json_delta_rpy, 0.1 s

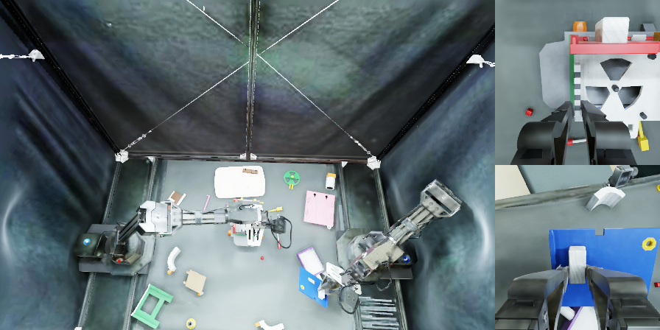R -143 -281 103, -39 53 -75, 44 82 35, 18. L 68 -20 99, 0 0 -100, 100 -5 0, 6. Camera -212 12 1254, 44 -1 -90, 2 -100 2

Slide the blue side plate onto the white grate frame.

{"right": {"position": {"x": 11.4, "y": 8.0, "z": 0.4}, "rotation": {"roll": 2.4, "pitch": 2.1, "yaw": -3.2}, "grip": 0.00}, "left": {"grip": 0.00}}
